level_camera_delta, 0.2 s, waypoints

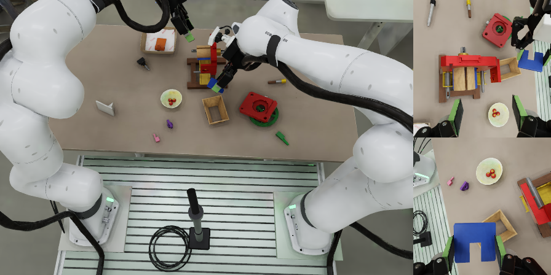R 48 891 567, -52 82 -23, 28 42 87, 60. L -44 821 721, 49 82 -30, 4 -37 -93, 76. Camera 1076, 1 92 38, 100 -1 0

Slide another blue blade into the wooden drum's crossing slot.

R495462536493501509460 L498487496490499486499
